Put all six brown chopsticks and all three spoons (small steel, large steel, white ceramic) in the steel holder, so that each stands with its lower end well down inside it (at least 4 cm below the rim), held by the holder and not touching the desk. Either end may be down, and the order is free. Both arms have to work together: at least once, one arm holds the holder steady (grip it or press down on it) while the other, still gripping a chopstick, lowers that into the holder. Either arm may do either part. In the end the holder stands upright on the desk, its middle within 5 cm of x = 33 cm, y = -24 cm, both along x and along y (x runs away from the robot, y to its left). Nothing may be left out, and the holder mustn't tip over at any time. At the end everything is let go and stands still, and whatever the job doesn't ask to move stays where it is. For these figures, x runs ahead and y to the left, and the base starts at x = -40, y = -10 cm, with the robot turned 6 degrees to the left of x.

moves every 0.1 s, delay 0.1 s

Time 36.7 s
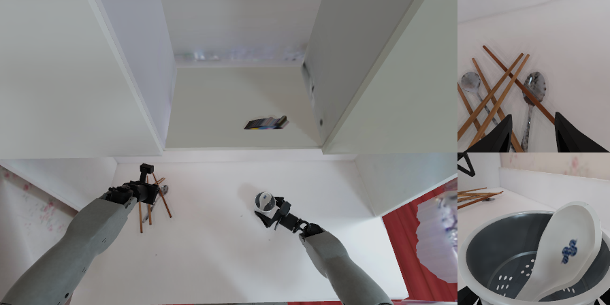C557 R536723329419508558558501582077e593650215 L426713342514585550597499474039e400629215 E500558

L435508519489494503500
L439510518490495503500
L442513518491495503500
L459520514495497502500
L474525510
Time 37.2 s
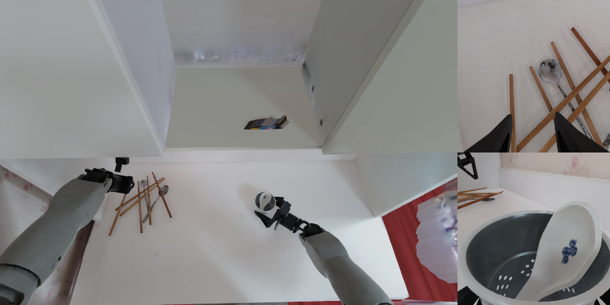C557 R536723329419508558558501582077e593650215 L396720350506593535599500483039e398624230 E500558

L491517505
L505512499
L508504500
L504503499
L502503499
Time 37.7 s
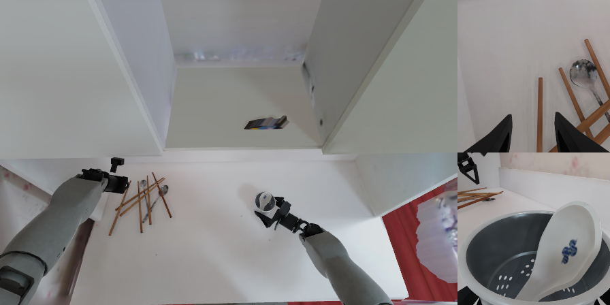C557 R536723329419508558558501582077e593650215 L391725351505594534599501484039e400624236 E500558

L502502499
L502502499
L502502499
L501502500
L501502500
L504508500499500499500
L507514500
L505516501
L503515501
L500512502
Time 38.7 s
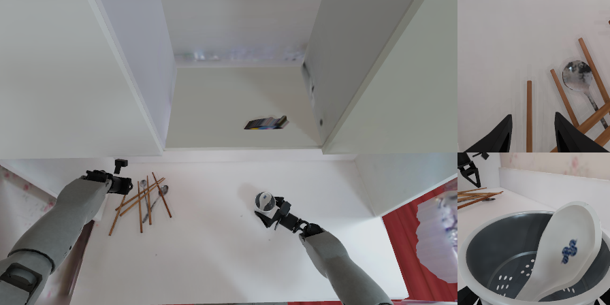C557 R536723329419508558558501582077e593650215 L394729351507594534599499483039e402626238 E500558

L498510502
L499509502
L500508502
L499507501499500500491
L499505501500500500491
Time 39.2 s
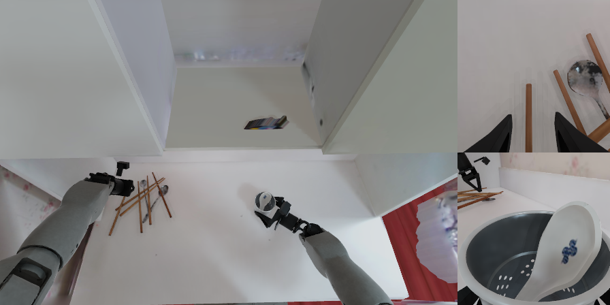C557 R536723329419508558558501582077e593650215 L394734351507594533599499484037e405627240 E500558

L498502501500500500477
L498501500500500501482
L498501500500500501487
hold
L498501500500500501493
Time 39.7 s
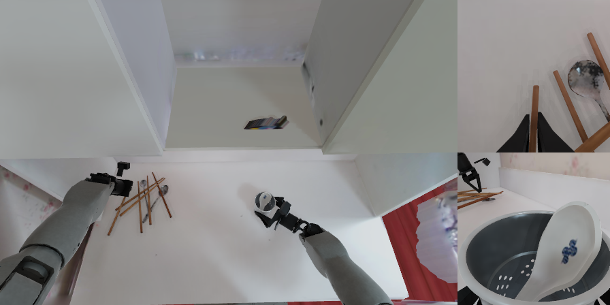C557 R536723329419508558558501582077e593650215 L394734351507594533599499483007e406627241 E500558

L499501500500500500495
L499486500501500500500
L499472500502500500500
L507457500505501499500
L505451497506501500496e468485469
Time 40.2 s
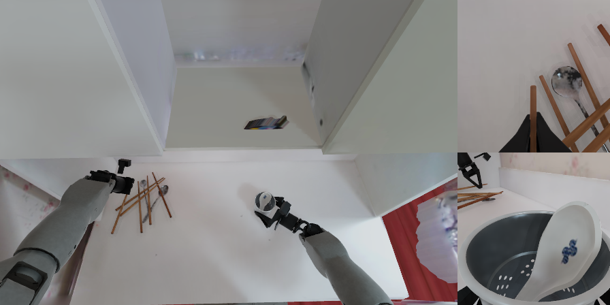C557 R536723329419508558558501582077e593650215 L397727353508593536599498483005e403626237 E500558

L523456494507503499496e474488468
L538461496509505499496
L553470496510505498496
L563476495510506496496
L564478494510506496496
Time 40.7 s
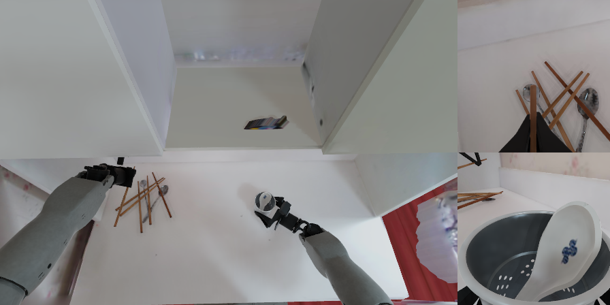C557 R536723329419508558558501582077e593650215 L410705354511586550598500478005e394623224 E500558

L563476496511505496496
L563474496511505496496
L562473496511506496496
L562474494511506495496
L561474494512505495496
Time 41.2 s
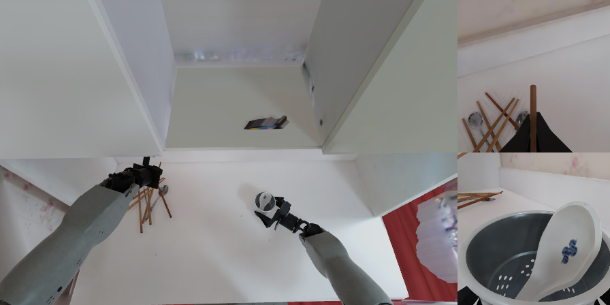C557 R536723329419508558558501582077e593650215 L440691352521574564595499469005e397627216 E500558

L562474493512505495496
L564475491511506495496
L563474491511506494496
L561473492512506494496
L561474491512506494496
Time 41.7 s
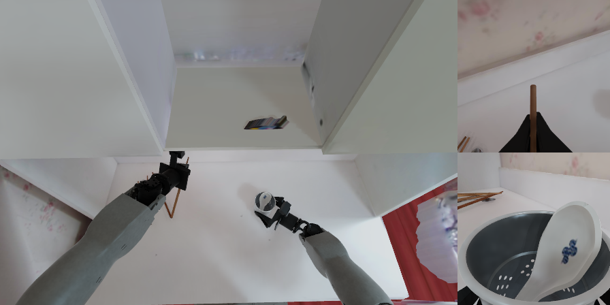C557 R536723329419508558558501582077e593650215 L470678349533557575592499460005e404632212 E500558

L561474490512506494496
L561473489512506493496e526518493
L561473489512506492496e528518493
L563475487512506491496
L563475486512506492496
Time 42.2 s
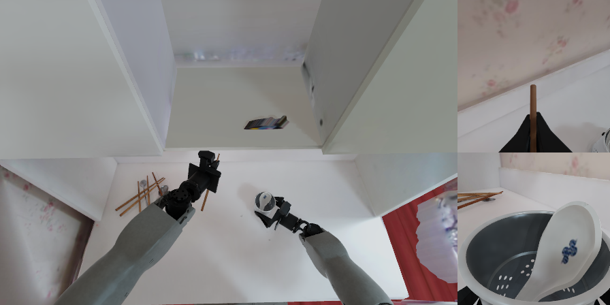C557 R536723329419508558558501582076e593650215 L498664344546536581587500451005e414638210 E500558

L562475488513506491496
L561474490514506490496
L560482491516504489496
L560490491517503488496e546518498
L549501493514501489496e545516496
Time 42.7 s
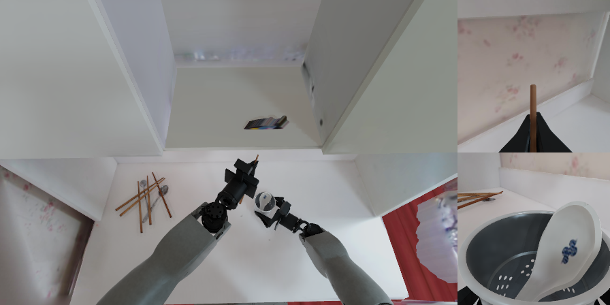C557 R536723329419508558558501582076e593650215 L529652338557506582582501443005e427645210 E500558

L540505494511500490496
L521506496505500495496
L506504500
L497502502
L497499503
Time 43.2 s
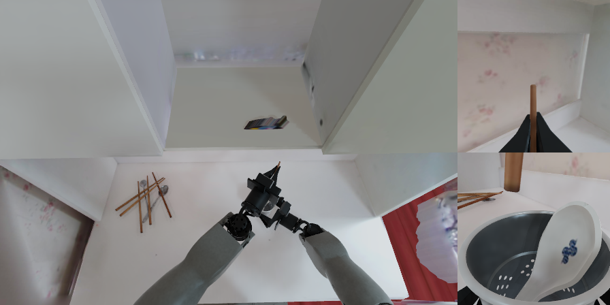C557 R536723329419508558558501582076e593650215 L543654335558491581581499442005e441649209 E500558

hold
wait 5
L497511500501500500506
L493521500
L492534499
L494543497
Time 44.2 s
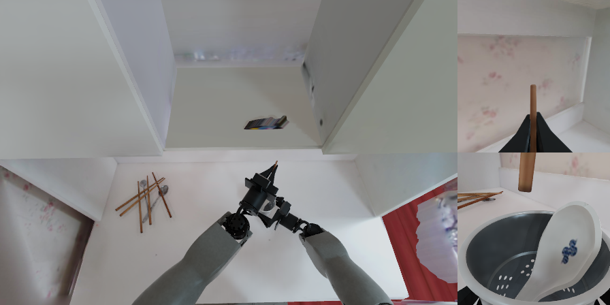C557 R536723329419508558558501582076e593650215 L541657336557488581582499442005e441649209 E500558

L496541496
L499538495
L501533495
L502531495
L502528496
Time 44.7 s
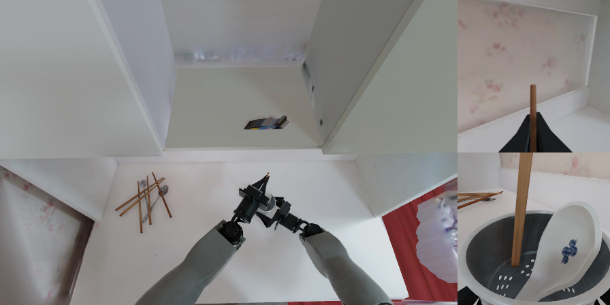C557 R536723329419508558558501582076e593650215 L537674335557489581582500443005e442649209 E500558

L501528496
L502518498500500500520
L502509499500500500520e508503498
L502502500501500500514
L504501499
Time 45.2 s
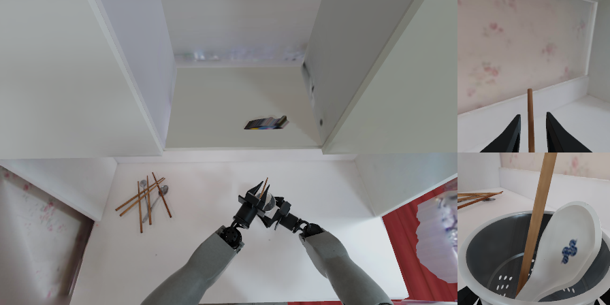C557 R536723329419508558558501582076e593650215 L537683334558490581582500442024e444650208 E500558

L494499486
L485495474
L465499468495501503500
L448510470490502507500
L458511481492501506500
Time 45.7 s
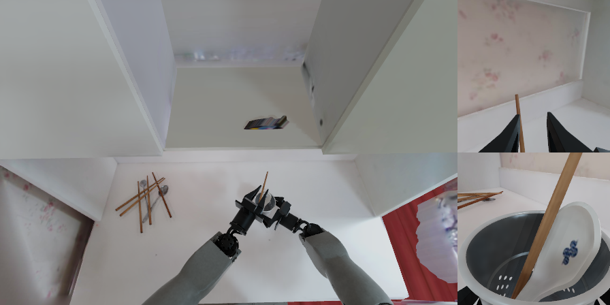C557 R536723329419508558558501582076e593650215 L532679326559491581581499441025e437648202 E500558

L452513497490502509500
L446517508484504513500
L437514512481505515495
L422518518481503518495
L424520518482504518494e457477513
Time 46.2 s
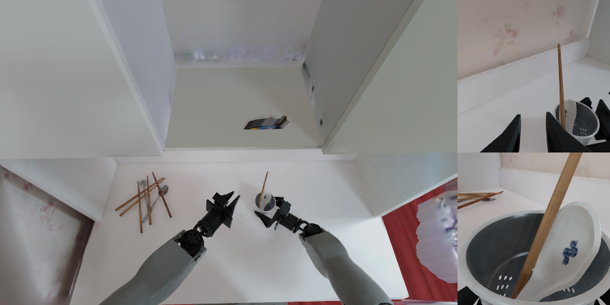C557 R536723329419508558558501582076e593650215 L507687326561523576578498437021e416639200 E500558

L430519516483504516500e465479515
L435520516484503515500
L438522514484504515500
L434522519485504515500
L429523522485503516500
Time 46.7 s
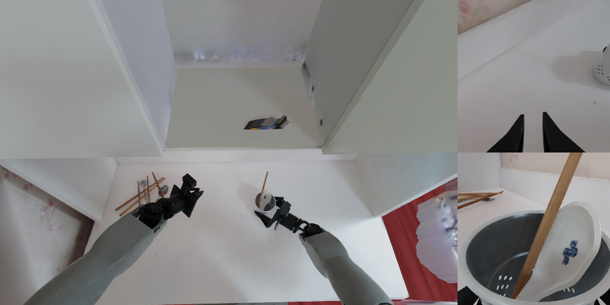C557 R536723329419508558558501582076e593650215 L475697333555560558573498432017e399628210 E500558

L430522524486503516500
L433520525487503515500
L434522524487502515500e497492535
L435521524487502515500e501494536
L460513517492501510500
